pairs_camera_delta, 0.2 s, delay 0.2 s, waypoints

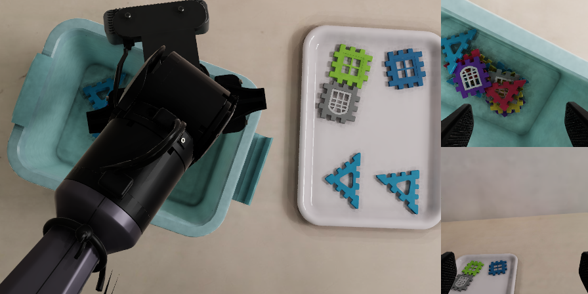R 348 116 523, -8 -98 16, 98 -5 18, 100. L -45 -39 598, -8 -6 100, 99 -14 7, 75. Camera 729, 7 -5 -100

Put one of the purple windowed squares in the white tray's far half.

R: position x=+0 y=+0 z=+0 | L: position x=-37 y=+6 z=+22 rotation rx=+0.0 ry=-0.1 rz=-10.7 grip=+1
